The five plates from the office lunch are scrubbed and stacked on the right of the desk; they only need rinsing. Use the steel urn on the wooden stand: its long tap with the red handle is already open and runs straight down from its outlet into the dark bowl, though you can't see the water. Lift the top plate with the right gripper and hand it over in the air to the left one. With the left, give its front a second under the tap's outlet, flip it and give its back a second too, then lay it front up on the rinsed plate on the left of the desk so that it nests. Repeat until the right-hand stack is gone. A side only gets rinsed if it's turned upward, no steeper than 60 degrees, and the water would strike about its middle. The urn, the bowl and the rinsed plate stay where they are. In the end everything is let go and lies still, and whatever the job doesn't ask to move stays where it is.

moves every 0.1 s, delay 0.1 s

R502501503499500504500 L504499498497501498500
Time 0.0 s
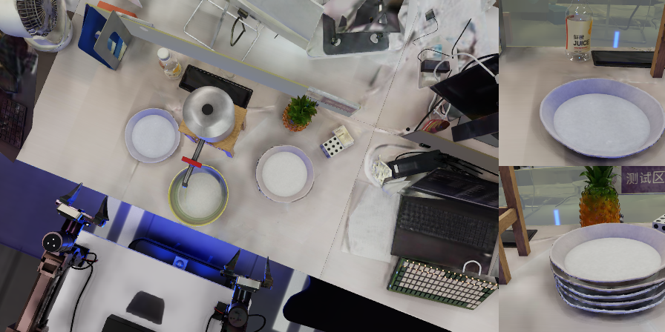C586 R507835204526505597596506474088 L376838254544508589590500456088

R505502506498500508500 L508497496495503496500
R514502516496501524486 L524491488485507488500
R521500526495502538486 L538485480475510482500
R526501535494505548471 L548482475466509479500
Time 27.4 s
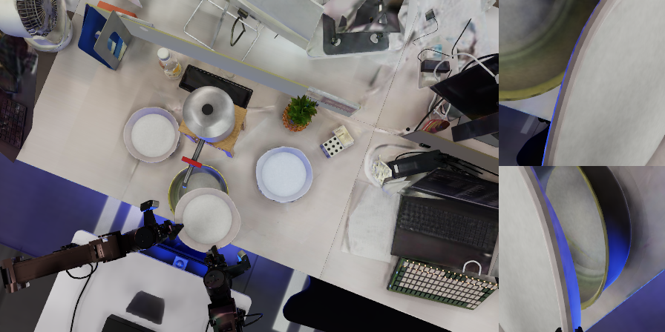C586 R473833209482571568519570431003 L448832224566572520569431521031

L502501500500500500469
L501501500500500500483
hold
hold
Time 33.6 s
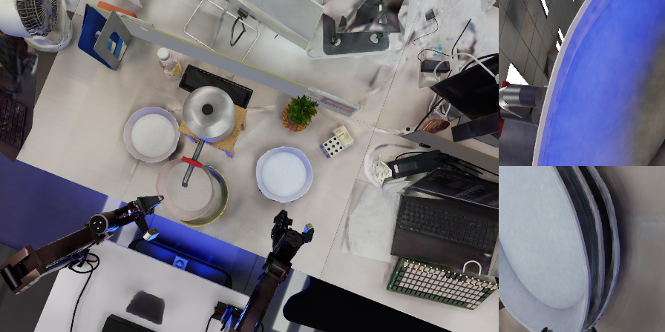C586 R530856236508572569492570429014 L436819250590484540514599508003

L499501501
hold
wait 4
R500503502 L496499501496500499498
R500505504 L493499502492501497498
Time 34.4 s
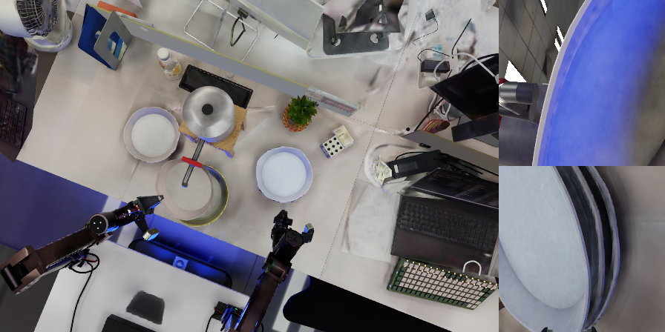C586 R530856236508571570492570429014 L436819250590484541514599507003

R499514510 L480498507477504492498
R499522515 L470497511463507487498
R499523516 L463499513450507484498
R501519514 L461505514442508483498
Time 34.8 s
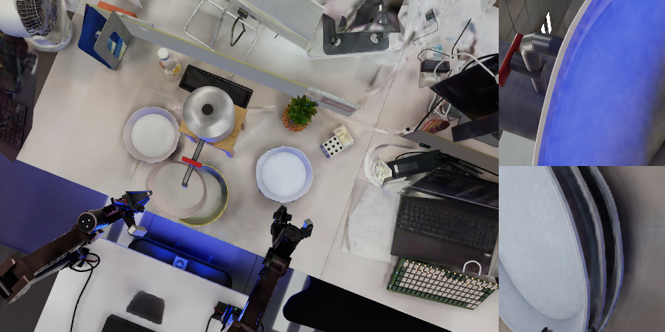C586 R529862240507571570492570429014 L424816254589485543530590469003

R502513511 L462513516438505483498
R502508510 L465518516437503484498
R503506511 L468523518437499484498
R503507511 L471524519437496485498
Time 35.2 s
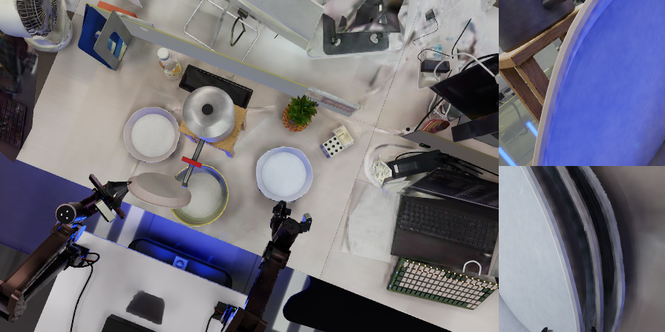C586 R529865244507571570492570429014 L411820260588498548544545422003

R502507510 L475528520437491485498
R502507510 L478531520437487485498
R502505507 L482536522438482485498
R502503504 L485539523440478486498
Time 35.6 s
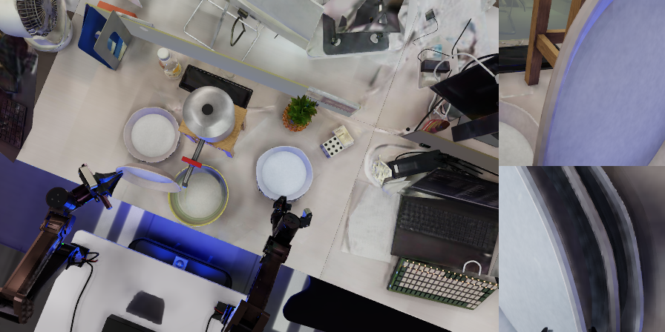C586 R530867248507571570491570429014 L400830269580525555560463429003

R501503501500501499487 L490541525442472487498
R500504499500500499487 L493542525443467488498
R500504499 L499545526447463488498
R500503500 L503547526449460489498
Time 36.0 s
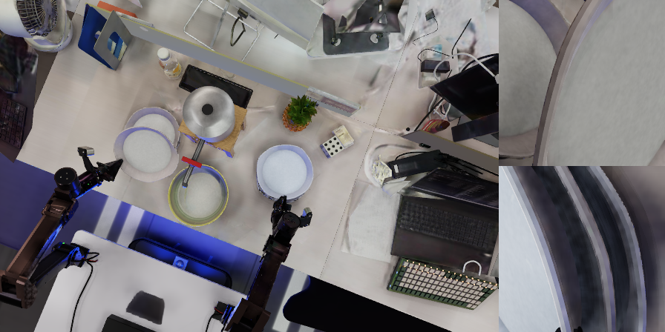C586 R530868248507571570491570429003 L398843279565550557567426488003

R500500500 L505545520460466491498
R500498499 L504542514471472493498
R500486497 L503533506484484496498
R500473495 L502523503493493498498
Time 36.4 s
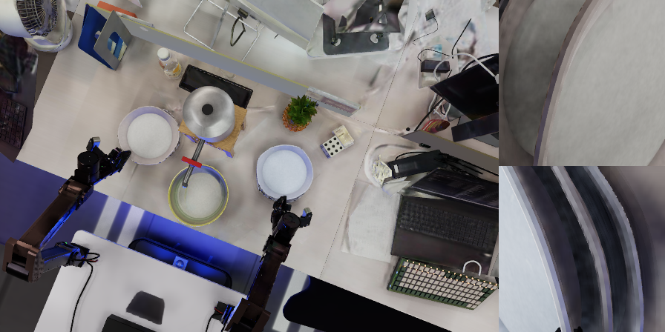C586 R530867248507572569491570429003 L400860286549571552552429548003

R500471496 L502510502
R500477496 L501506500
R499490496 L501502499
R499497498 L501502499
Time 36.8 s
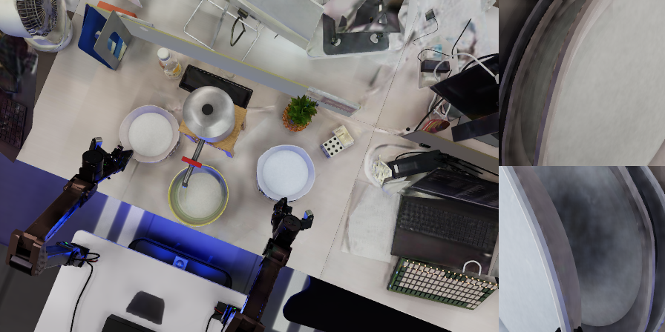C586 R530858247508571570492570429003 L400864287547571552548430552003

L500502498
L500502498
L501501499
L501501499
hold
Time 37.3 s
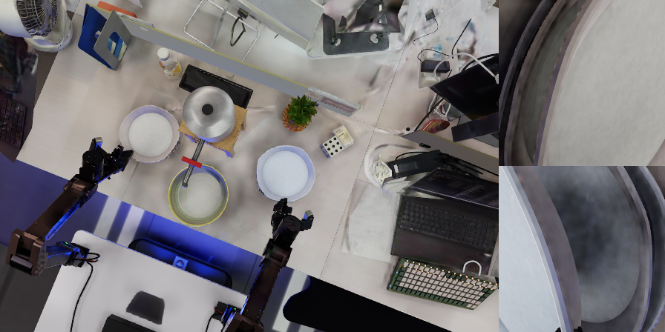C586 R530858246508572569492570429003 L400864287547572551549430553003

hold
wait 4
L500502500
L501505500
L501507500
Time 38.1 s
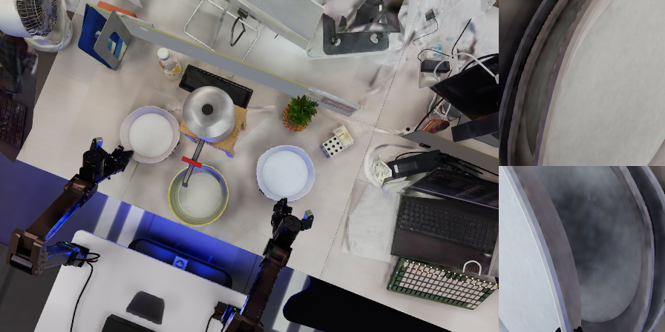C586 R530857246507572569492570429003 L400865287547572551549431553003

L501507500
L500503501501500500514
L501498502501500500510
R496498497 L498496499501499500506
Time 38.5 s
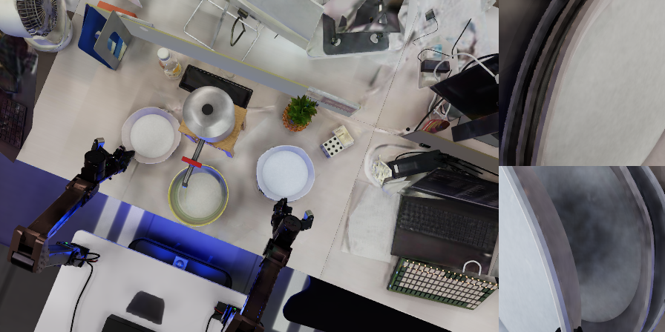C586 R530857246507572569492570429003 L401866287548572551549430552009

R492497494500499500499 L495495496
R475491483499496501499 L490488489
R460488473498493501499 L486482484
R448483466499491501499 L494478476499503501500
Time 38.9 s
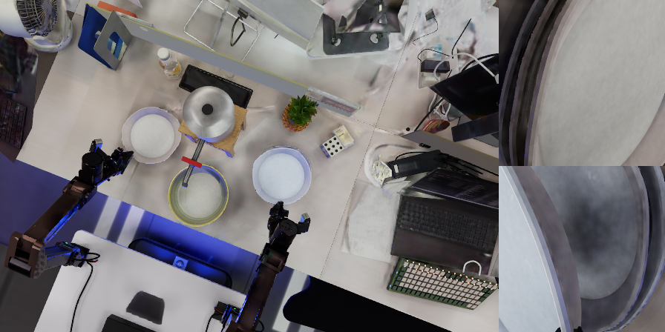C586 R522852241504571570495570429003 L399861284548570552549429551013

R445482462499490501499 L504479470498505501500
R443482461498490501499 L518476458497509501500
R443483461498490501499 L527473449497511501500
R444485460497490500499 L530470446498511501500
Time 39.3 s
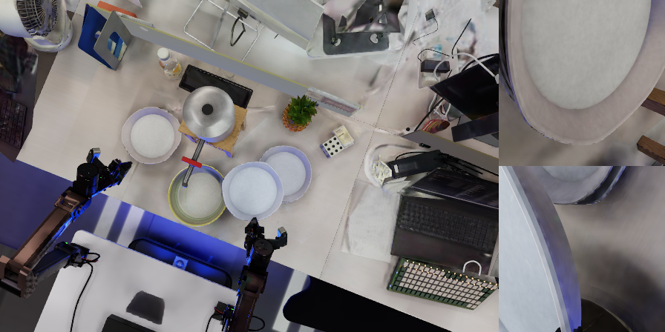C586 R499842227493569572507572431003 L406849270555570545555429544013

R445485460497491500499 L530468448499510502500
R449487462497492500499 L530468449498510502506
R453488465496493500499 L529469449498510502506
R469493475496497500499 L528469449498510502510
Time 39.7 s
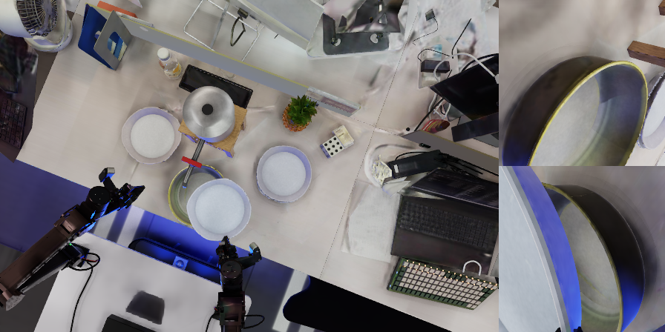C586 R479835214483570570517572432003 L418837252561570536561429535016

R483496486498500500499 L528469450499510502507
R496500495 L528468451499509502509
L529469452499509502506
R503501501 L522478463499506503505
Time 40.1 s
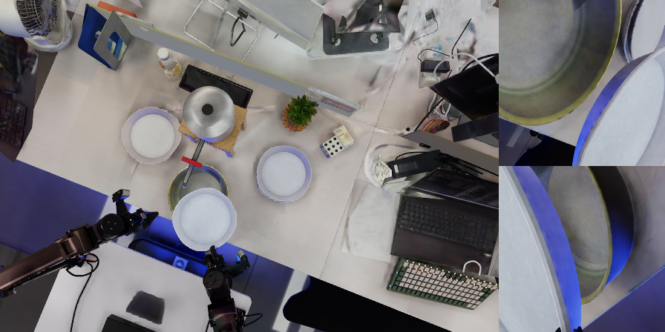C586 R472833209480571568519571432003 L431822231567570525566428524028

R502502501 L516484473499504503500
R502502501 L506494487
R502501501 L500500497
L497503502
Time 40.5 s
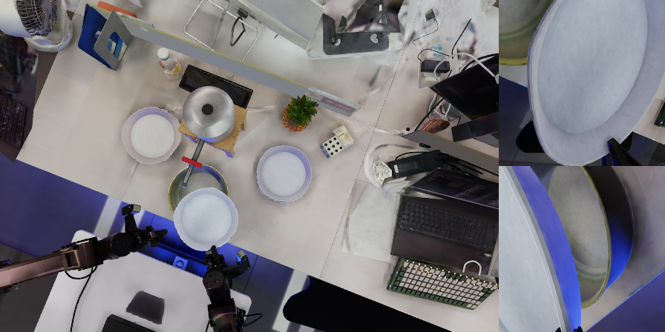C586 R473833209482571568518570431003 L438816221568571519568430519031

L498502503
L498501502
L498501502
L499501501
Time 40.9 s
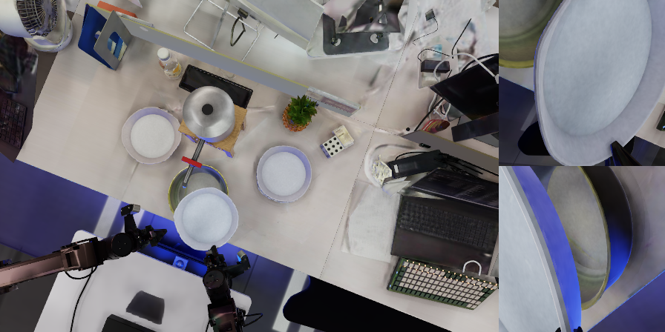C586 R473833209482571568518570431003 L437816221567572520569430520031

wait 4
L501503501
L503506501
L511519503
L518529505
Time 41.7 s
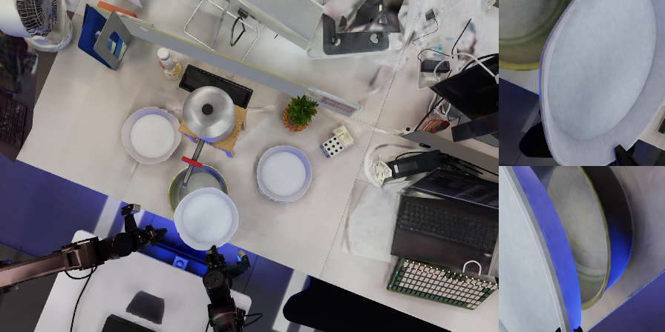C586 R473833209482571568518570431003 L438819222566572520569431520031

L523532506
L525529507
L519518505501501497500
L512509503
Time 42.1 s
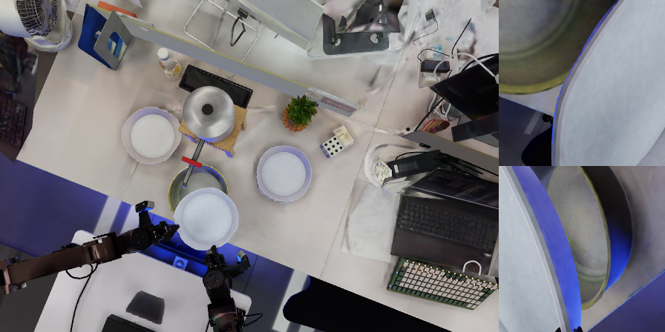C586 R473833209482571568518570431003 L445831224565573520570432521031

L507501501
L504500499
L502500499
hold
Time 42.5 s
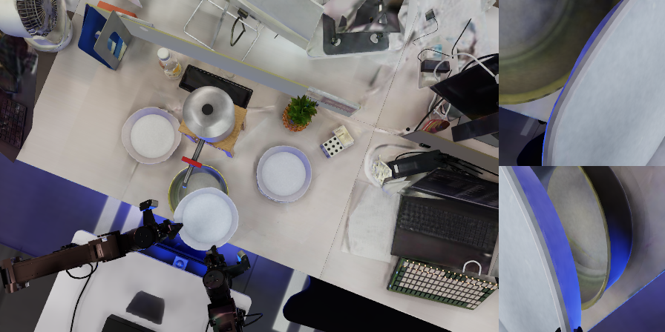C586 R473833209482571568518570431003 L447832224566572521569431521031

hold
L501500499
hold
L501501499500501500468
L501501500500500500468
L501501500500500500483
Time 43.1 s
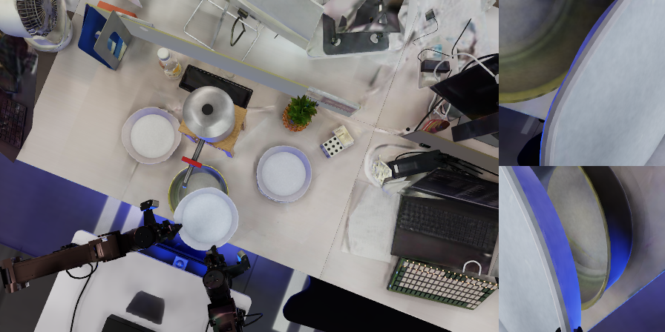C586 R473833209482571568519570431003 L448832224567571520569430519003

hold
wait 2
R500500500500500500520
R500500500500500500520
R500501500500499500513
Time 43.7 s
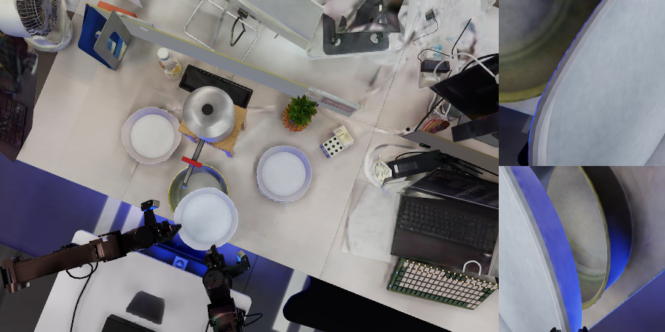C586 R473833209482571568518570431019 L448833224567572520569431520003

hold
hold
R499502499
hold
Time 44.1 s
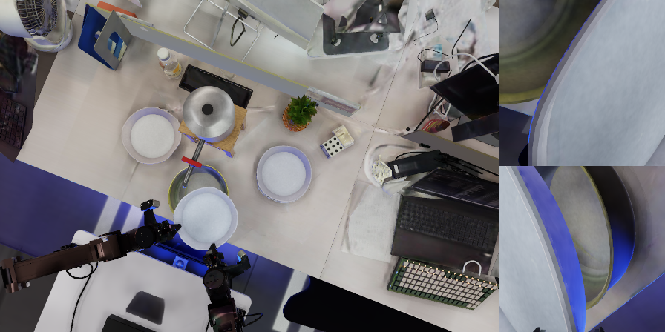C586 R473833209482571568518571432020 L448833224566572520569431520003

R500499496
R501496494
R507491489499501500500 L498499504
R512486485 L495500509501499498498
R528498497499505499500 L485502525502496494498
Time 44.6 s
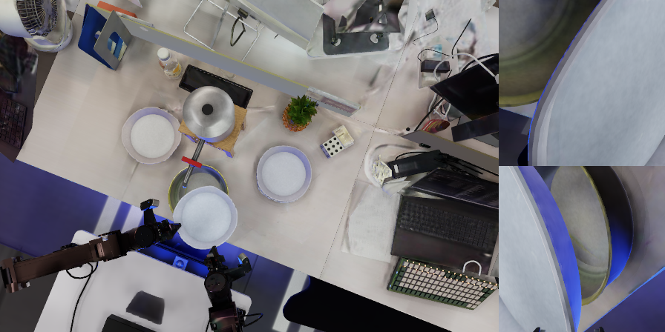C586 R475829206482570569517571432020 L446833226566572521569430521003

R540513511498507499500 L479502539503494490498
R548526523499508499500 L476500548504493489498
R550529531501507500500 L477499547505494488498
R551529535502507500500 L486497531505497491498
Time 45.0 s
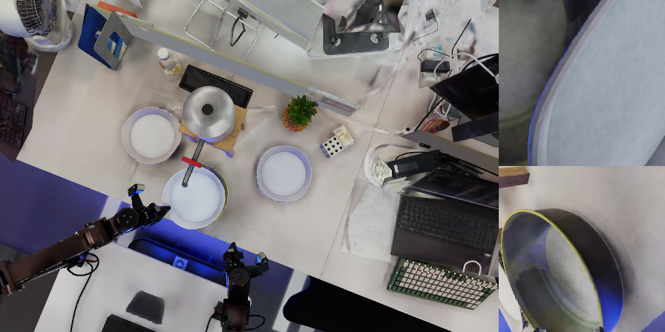C586 R491836211491572568509569428020 L437835241570565530560424526003

R552527536502508499500 L495496516504500494498
R553527536502509499500 L501495504502503496498
R553528536503509499500 L502496500501502498498
R551526535503509499494 L502497499
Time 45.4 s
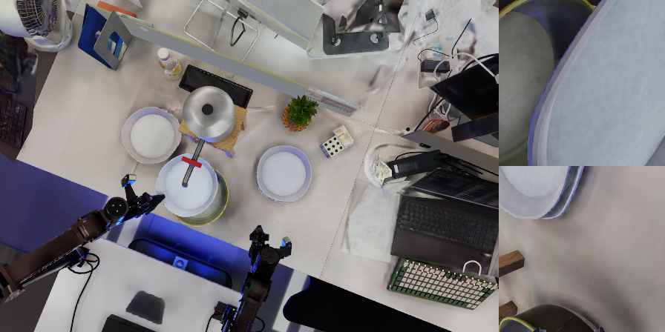C586 R514852225500574568498568426020 L434836248572560534554420525003

R550522534503509499494 L502497499
R536513525503506499495 L502497499
R523507516503504499500 L502497499
R510500508 L502497499
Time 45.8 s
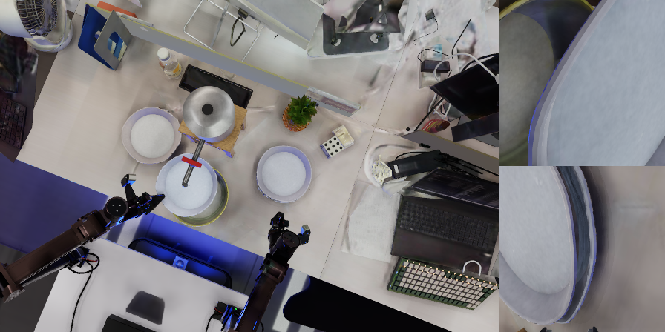C586 R528859234507573568493569428015 L434835248572560534554420525003

R504498504 L501498500
R501498502
R501498501
R501498501
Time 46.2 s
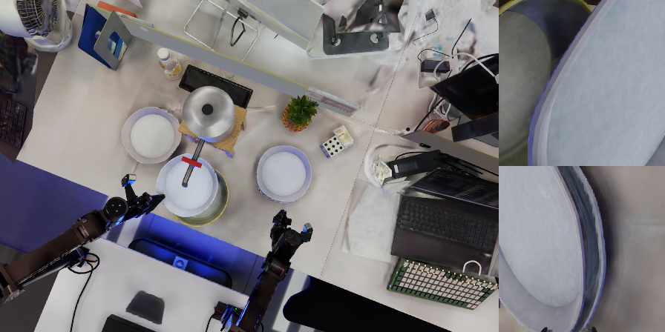C586 R529859236508572569492570429014 L434835248573559534554419524003

hold
hold
hold
hold
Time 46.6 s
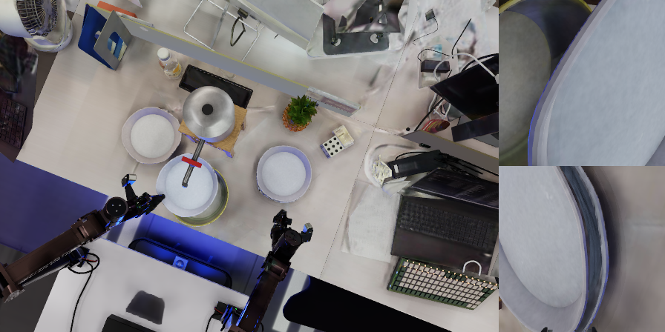C586 R529859236508571570492570429014 L434835248573559534554419524003

L500500496503504501498
L500501493506507502498
L501502481519520505498
L501503470531532509498
L501495468544538508498
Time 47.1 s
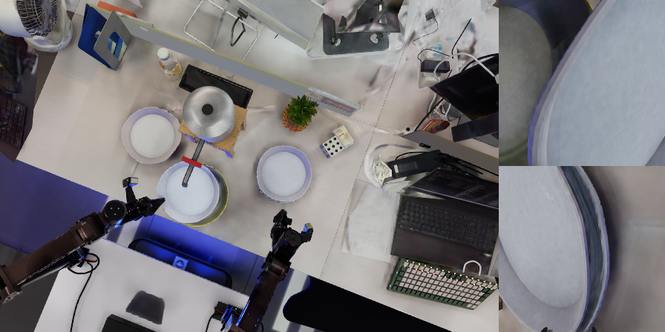C586 R529859236508571570492570429014 L434835241577557529560421494003

L501489472551539505498
L502481481556535501498
L502477487557531498498
L502474496559524497498
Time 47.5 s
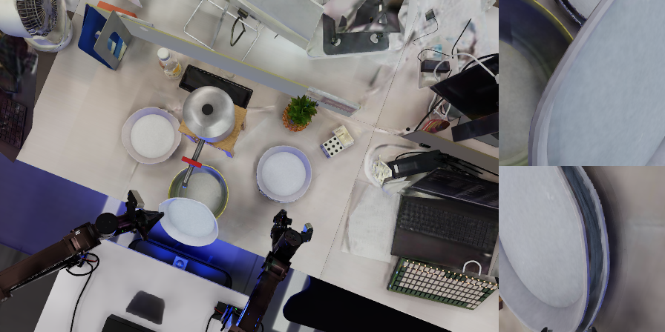C586 R529859236508571570492570429014 L434829233588541524543451424003

L503474501560519496498
L502475507562513496498
L502476510563509497498
L502480516563503499498
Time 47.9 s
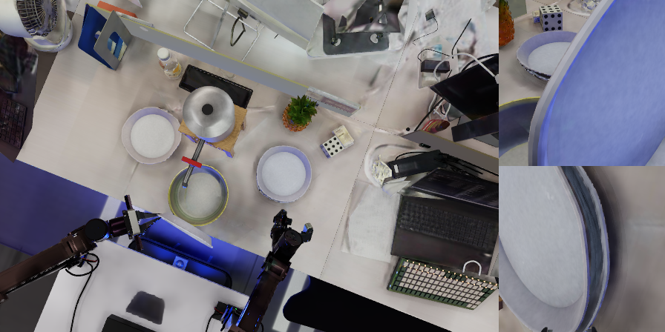C586 R529859236508571570492570429014 L434821235595517527524519405003

L502484518563499500498
L501491521563495504498
L501494522563492506498
L501499522560489508498
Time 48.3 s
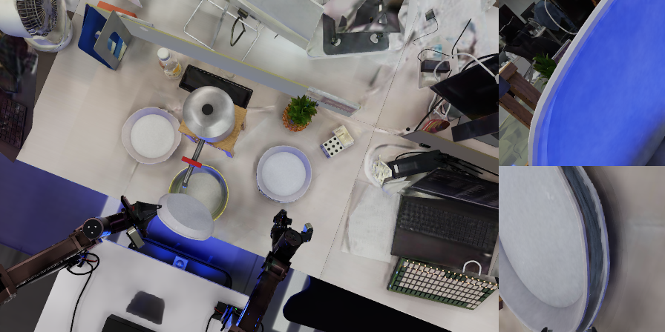C586 R529859236508571570492570429014 L436818244594496534522582447003

L500503521558487510498
L499503516542489508498
L499502511528492506498
L499500505514496503498
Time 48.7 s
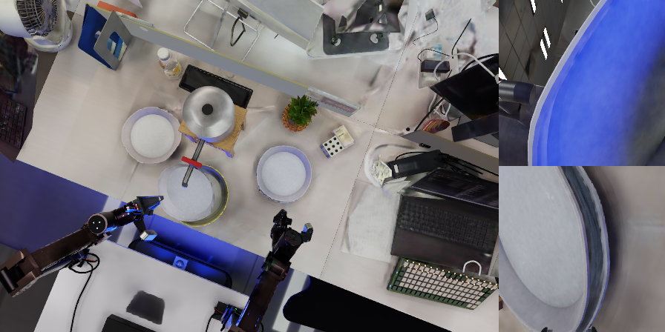C586 R529859236508571570492570429014 L436819250591485539515599502003

L499501503505498501498
L499501501
L499503501
L499503501
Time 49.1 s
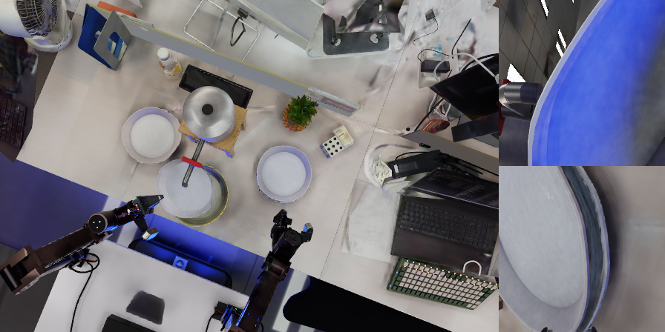C586 R529859236508571570492570429014 L436819250590484539514599508003

L499503501
L499503501
L499502501
hold
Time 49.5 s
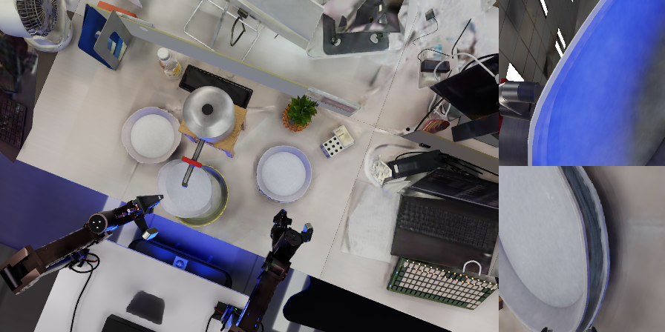C586 R529859236508571570492570429014 L436819251590484540514599508003

hold
hold
hold
R500503502 L497499501496500499498
R500505504 L493498502492501497498
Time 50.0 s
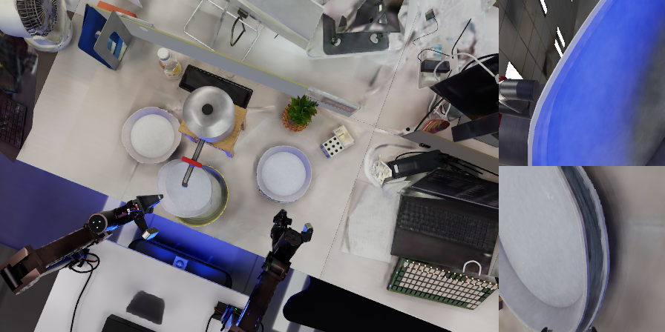C586 R529859236508571570492570429014 L435819251590484540514599506003

R500512511 L480497506476503492498
R500518517 L469496509462506488498
R500519518 L462499512450507485498
R502515517 L461505513443507484498
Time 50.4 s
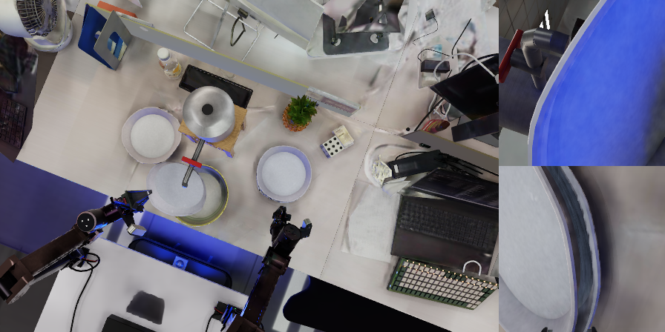C586 R529866240506572569491569428014 L424816255589486544529590469003

R503508515 L463512515438505484498
R503504512 L465516515437502484498
R503503511 L468519517437497484498
R503504512 L471522518437494484498
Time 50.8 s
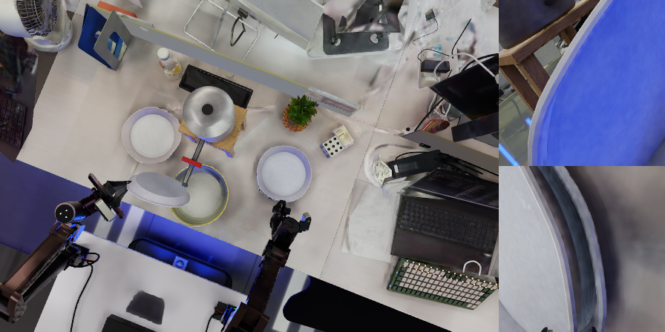C586 R529869244507572569491570429014 L410819261587500549543545422003

R502505512 L475527519437490484498
R502505511 L478529519438486485498
R502503508 L483533520439481485498
R502501505 L486535521440476485498
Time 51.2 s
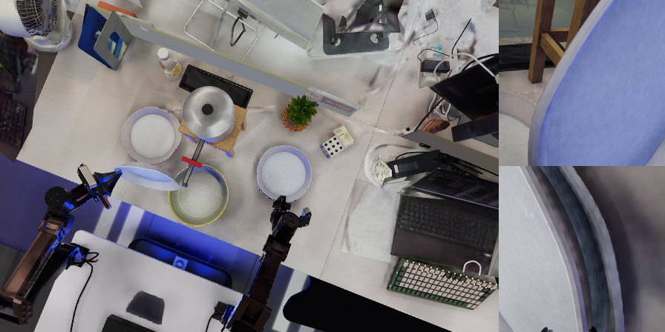C586 R530871248507572569491569429014 L401828269580523555560472425003

R502500502500501499487 L491538524442470486498
R501501500500500499487 L494539525444467486498
L501541525447463486498
L506543524450461487498
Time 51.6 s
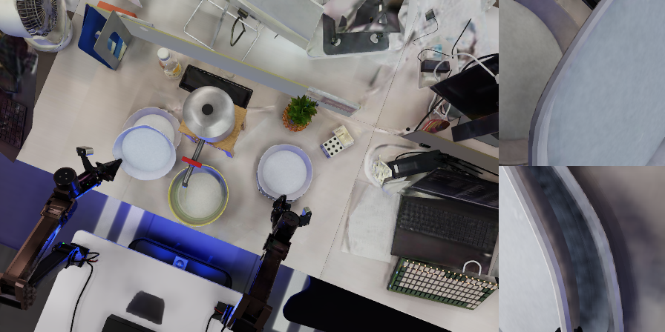C586 R530871248507572569491569428003 L398843280562555557566425501003

R500498500 L508542518461467491498
R500496500 L507540513471473494498
R500484498 L505531506484485496498
R499471496 L502522502494494498498
